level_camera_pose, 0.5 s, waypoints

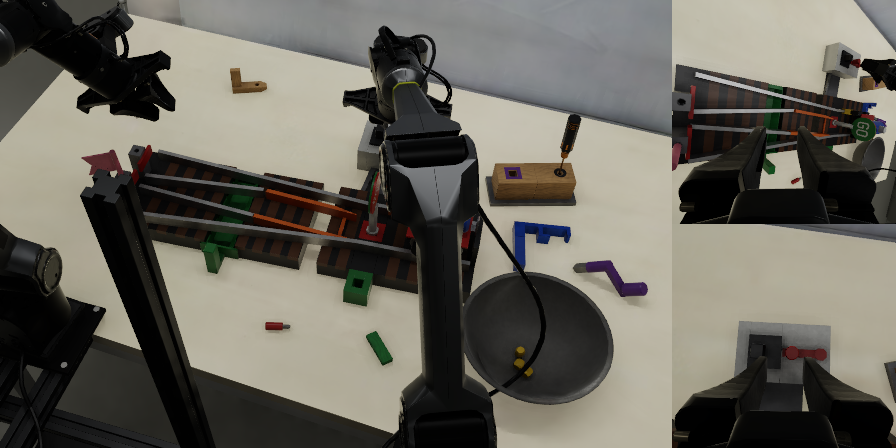R 98 851 896, 10 89 44, 98 0 -22, 31. L -255 753 823, 56 81 19, 83 -56 -6, 28. Camera 960, 0 78 63, 100 0 0
R525713474510589544598500478031 L436688456556581519583444494028

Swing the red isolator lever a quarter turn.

R527723477510591540597500476031
